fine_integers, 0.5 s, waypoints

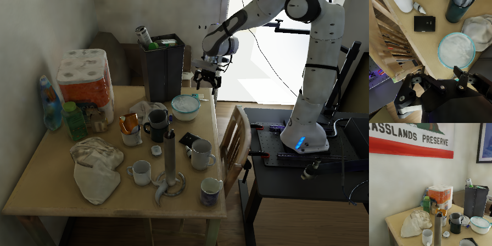R 440 -231 151, 10 26 -96, 86 -51 -5, 88. Camera 529 982 1000, 1 -75 -66, -100 -3 2
44022,-23135,15130,-25596,-14518,-3318,8759

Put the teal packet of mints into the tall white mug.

45920,-35631,10694,-22949,-19813,-1761,8760
